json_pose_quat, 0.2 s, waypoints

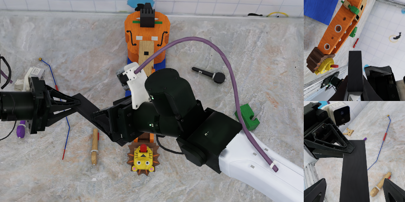R 291 87 242, 33 81 -48, 66 -56 -50, 67. L 315 159 219, 26 -87 -42, 41 -30 86, 12. Camera 1 8 841, 47 -2 -88, 1 -100 2
{"right": {"position": [0.291, 0.087, 0.242], "rotation": [0.400, -0.824, -0.244, -0.319], "gripper": 0.067}, "left": {"position": [0.315, 0.159, 0.219], "rotation": [0.537, 0.806, 0.248, -0.007], "gripper": 0.012}}

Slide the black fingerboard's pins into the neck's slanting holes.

{"right": {"position": [0.298, 0.111, 0.229], "rotation": [0.399, -0.822, -0.245, -0.323], "gripper": 0.068}, "left": {"gripper": 0.000}}
